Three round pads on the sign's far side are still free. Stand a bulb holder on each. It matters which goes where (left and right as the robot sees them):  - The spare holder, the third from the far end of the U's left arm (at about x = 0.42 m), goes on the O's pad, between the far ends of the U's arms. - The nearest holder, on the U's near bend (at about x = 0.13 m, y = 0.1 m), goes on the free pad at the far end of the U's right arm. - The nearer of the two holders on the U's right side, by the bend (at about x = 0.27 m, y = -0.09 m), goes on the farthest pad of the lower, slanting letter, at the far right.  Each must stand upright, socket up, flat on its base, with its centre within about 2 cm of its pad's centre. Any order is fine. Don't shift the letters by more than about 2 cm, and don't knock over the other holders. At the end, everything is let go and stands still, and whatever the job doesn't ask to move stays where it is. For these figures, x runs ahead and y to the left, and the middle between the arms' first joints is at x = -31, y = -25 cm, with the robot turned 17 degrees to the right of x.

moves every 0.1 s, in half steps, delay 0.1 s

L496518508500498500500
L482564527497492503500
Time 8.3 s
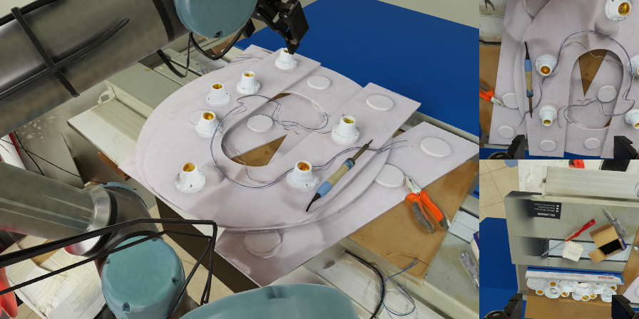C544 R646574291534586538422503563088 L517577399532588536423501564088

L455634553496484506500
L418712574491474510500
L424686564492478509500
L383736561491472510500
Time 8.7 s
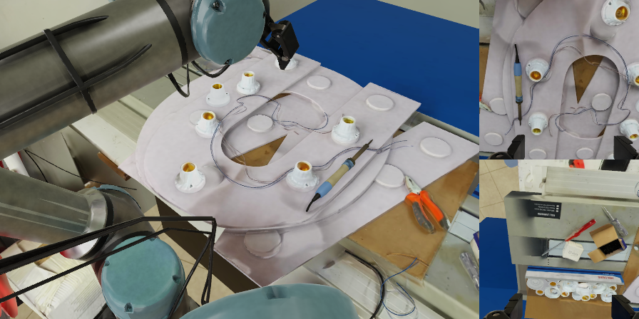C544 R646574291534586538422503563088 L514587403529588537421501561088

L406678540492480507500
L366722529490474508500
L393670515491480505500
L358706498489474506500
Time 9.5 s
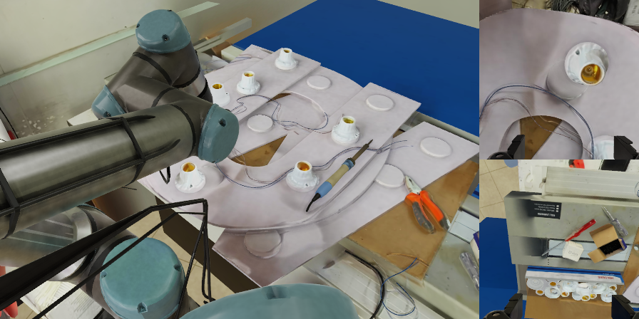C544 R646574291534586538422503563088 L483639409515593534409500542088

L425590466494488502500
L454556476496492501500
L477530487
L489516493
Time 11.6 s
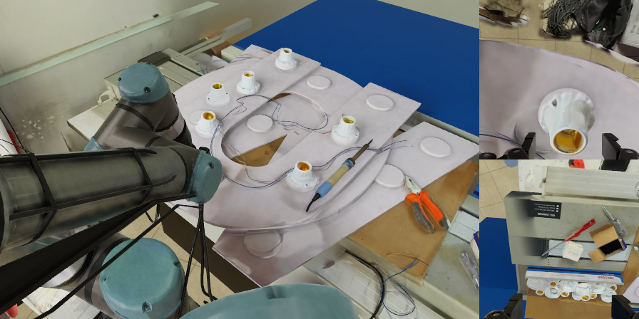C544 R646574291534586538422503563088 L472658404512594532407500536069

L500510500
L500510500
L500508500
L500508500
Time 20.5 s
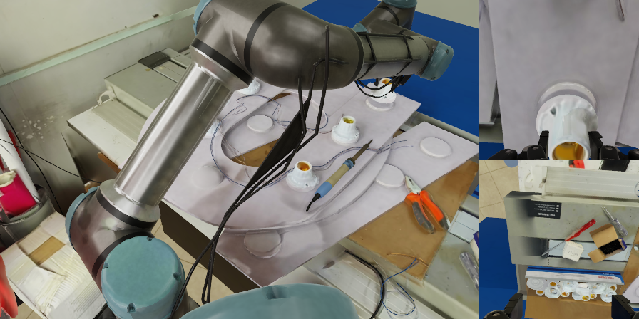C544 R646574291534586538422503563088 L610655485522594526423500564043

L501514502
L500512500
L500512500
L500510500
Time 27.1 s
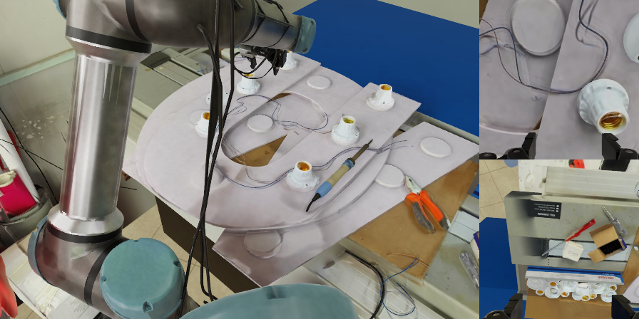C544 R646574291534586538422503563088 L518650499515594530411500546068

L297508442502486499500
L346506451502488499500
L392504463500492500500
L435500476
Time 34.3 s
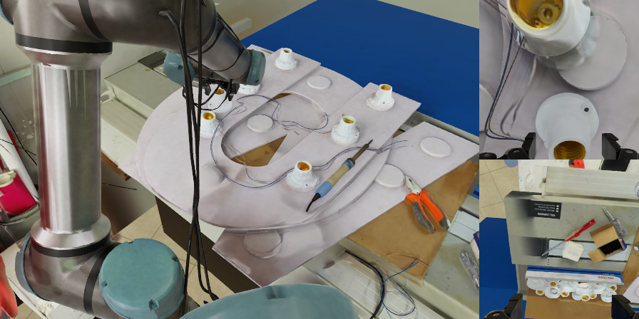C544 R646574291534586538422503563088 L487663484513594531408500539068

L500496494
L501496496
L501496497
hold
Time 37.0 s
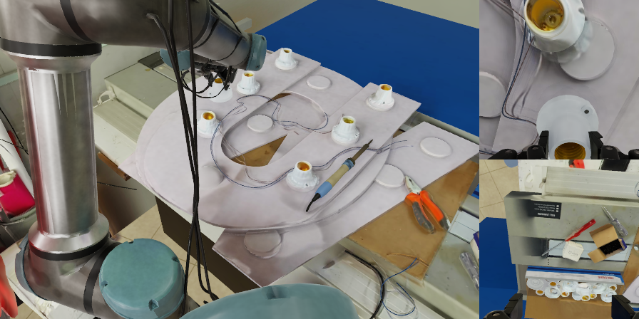C544 R646574291534586538422503563088 L488652483513594531408500539043

L500450500
L500450500
L500456500
L500468500
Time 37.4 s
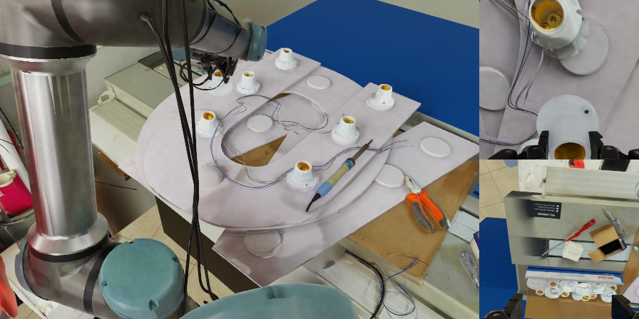C544 R646574291534586538422503563088 L488646483513594531408500539043

L500480500
L500490500
L500494500
hold
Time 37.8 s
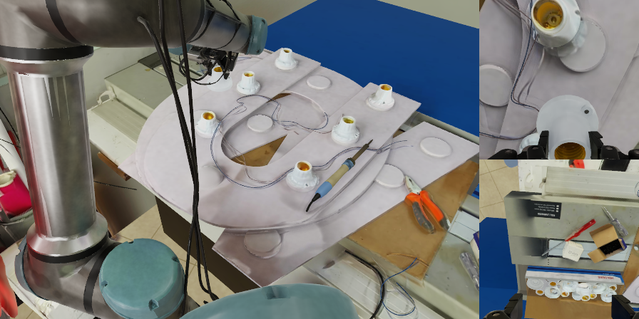C544 R646574291534586538422503563088 L488643483513594531408500539043

hold
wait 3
L509500508
L536498532500502500490
L577496565500506500490
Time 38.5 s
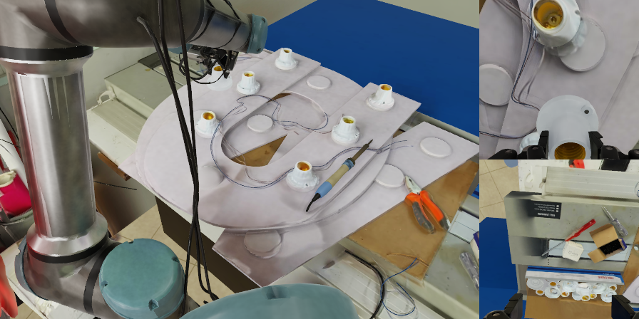C544 R646574291534586538422503563088 L488643483513594531408500539043

L630498602500510500490
L682500631500512500490
L728506649500514500490
L688508618500512500490
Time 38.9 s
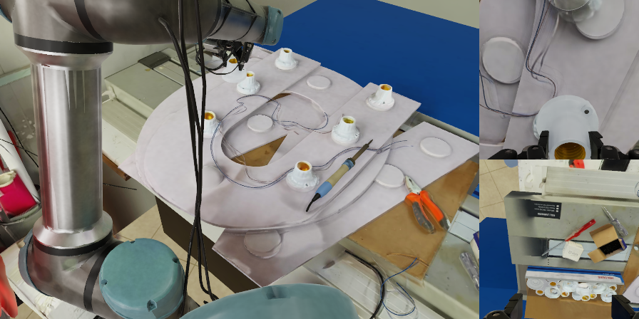C544 R646574291534586538422503563088 L501642494514594531409500542043

L714516615498514501490
L733524607498514501490
L690522581498512501490
L710530577500512500490
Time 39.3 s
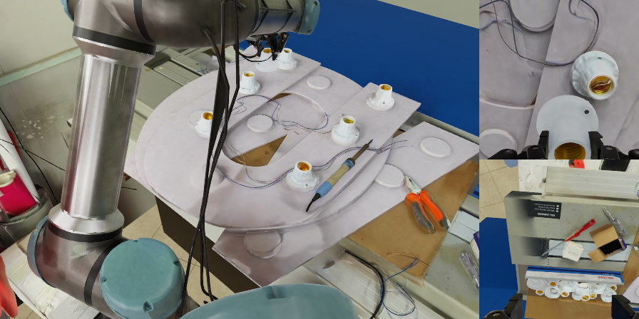C544 R646574291534586538422503563088 L527642509516594530412500547043

L716536564500512500490
L721540554500512500490
L704542541500512500490
L661536526500510500490
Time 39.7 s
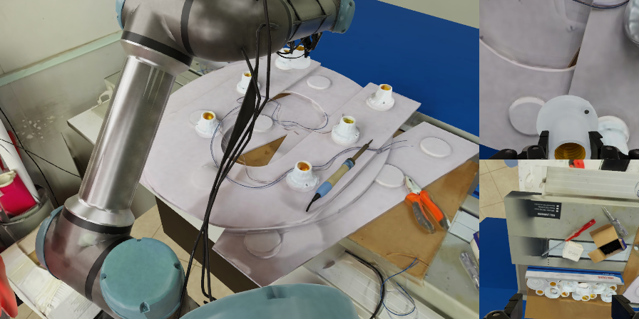C544 R646574291534586538422503563088 L553646518517594530414500551043

L606528515498506501490
L561520507
L533514504
L515510501
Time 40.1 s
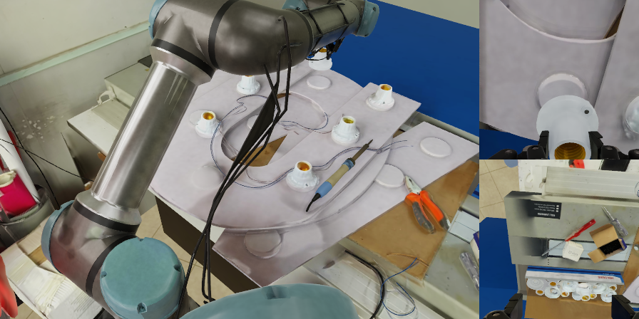C544 R646574291534586538422503563088 L568648520518594529416500554043

L506508500
L503508501
L500508500
L500508500
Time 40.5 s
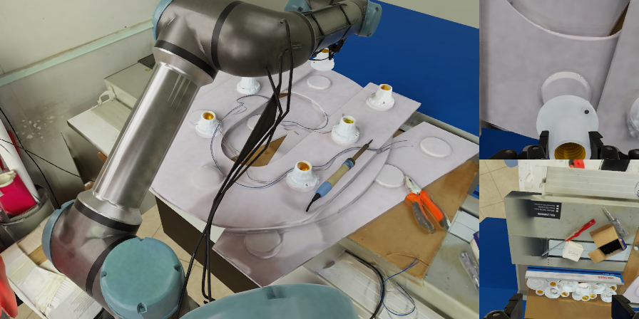C544 R646574291534586538422503563088 L569649520518594529416500554043

L500506500
L500506500
L500506500
L500506500
L500508500
L500506500
L500506500
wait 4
L500514500
L500524500
L500532500
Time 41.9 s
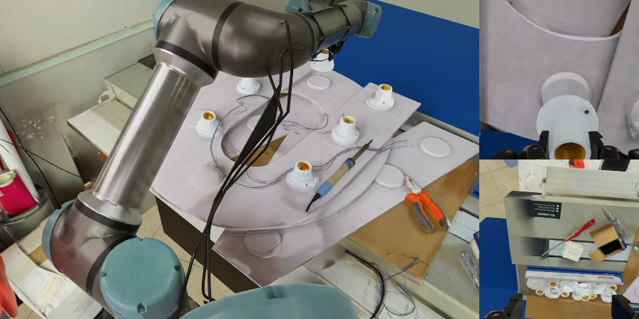C544 R646574291534586538422503563088 L569650520518594528416500554043

L499536498
L499536498
L499534498
L499530498
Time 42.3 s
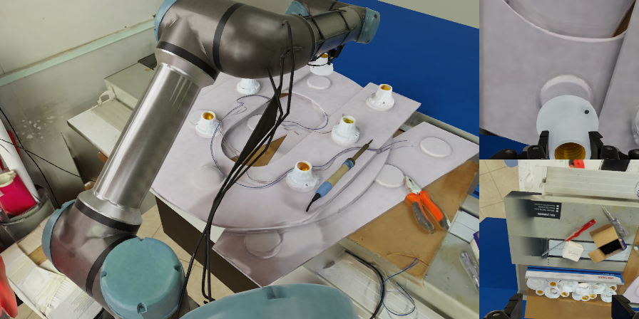C544 R646574291534586538422503563088 L569654520518594528416500554043

L500528500
L500526500
L500524500
L500522500
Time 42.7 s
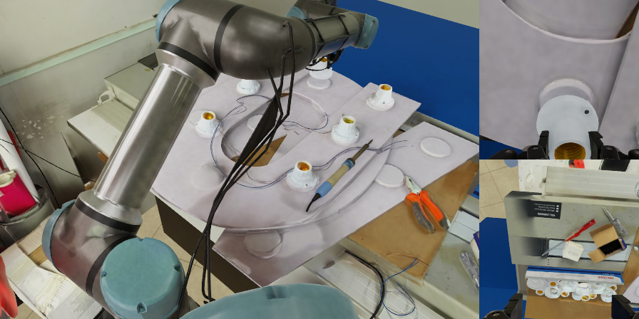C544 R646574291534586538422503563088 L569657520518594528416500554043

L500520500
L499518498
L499518498
L499516498
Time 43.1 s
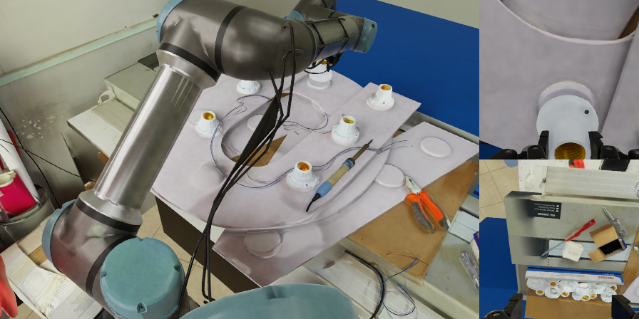C544 R646574291534586538422503563088 L569659520518594528416500554043

L500514500
L500514500
L500512500
L500512500
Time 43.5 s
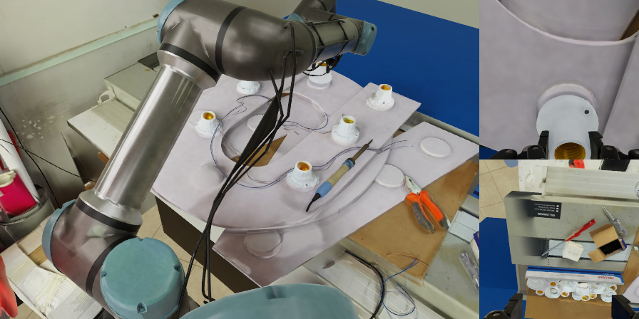C544 R646574291534586538422503563088 L569661520518594528416500554043

L500510500
L500510500
L500510500
L499510498
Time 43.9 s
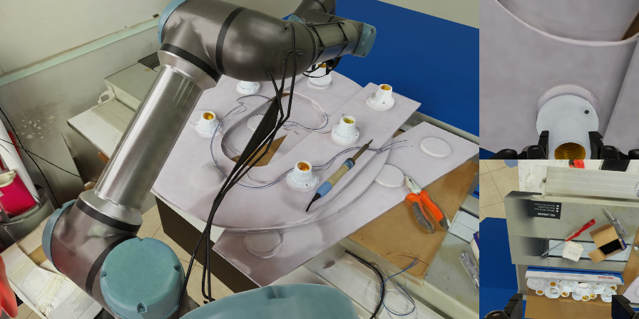C544 R646574291534586538422503563088 L569662520518594528416500554043

L499510498
L499510498
L500510500
L500510500
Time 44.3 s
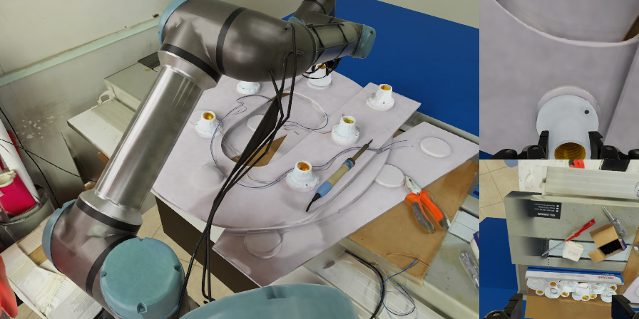C544 R646574291534586538422503563088 L569663520518594528416500554043

L500508500
L500506500
L500504500
hold
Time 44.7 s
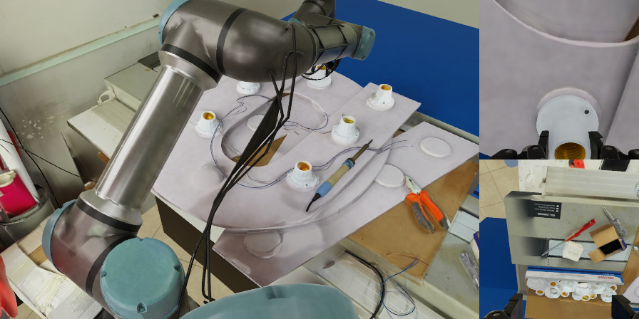C544 R646574291534586538422503563088 L569664520518594528416500554043

hold
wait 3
L499500498500500500526
L499500498500500500526
L499500498500500500526
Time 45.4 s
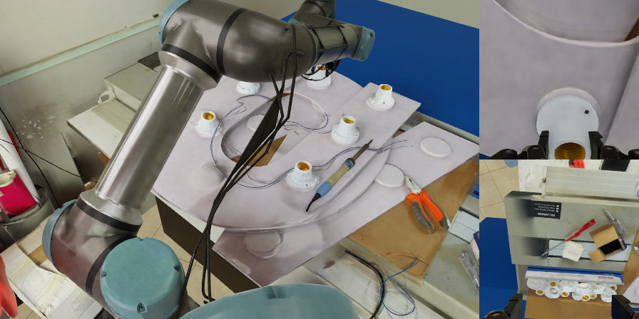C544 R646574291534586538422503563088 L569664520518594528416500554043

L499500498500500500526
L499486498500500500523
L500472500500500500507
L500460500
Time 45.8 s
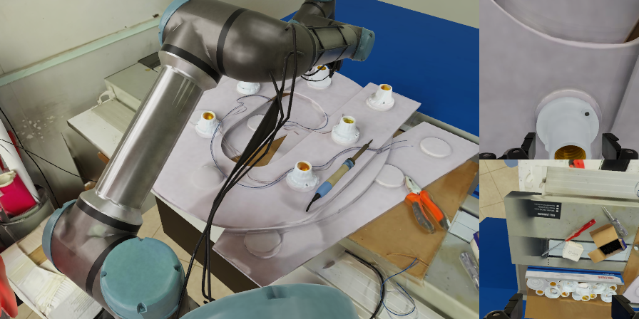C544 R646574291534586538422503563088 L569665520518594528416500554069

L501448502
L501442502
L501440502
L501440502
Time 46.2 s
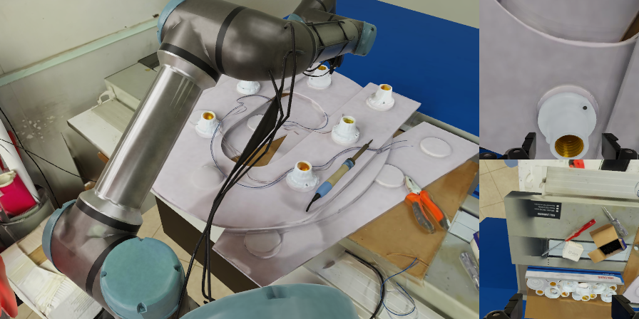C544 R646574291534586538422503563088 L569661520518594528416500554068

L501438502
L501450502
L501462502
L500474500
